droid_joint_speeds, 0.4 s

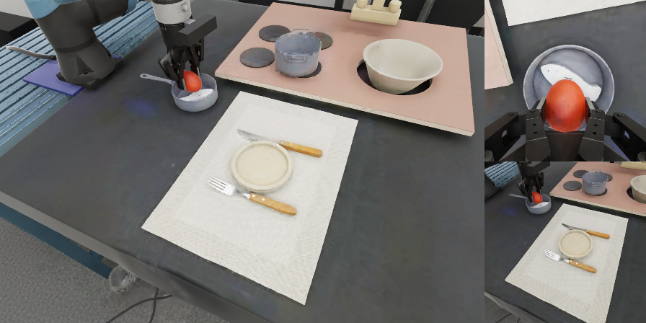R joints -199 -94 144 -140 -90 -9, 348 19 54, 0 0 -100, -17 -98 0, 44. Camera 736 -456 466, -29 54 -79, 91 41 -5

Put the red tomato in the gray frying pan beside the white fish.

[0.00, 0.00, 0.00, -0.01, 0.00, 0.00, 0.33]
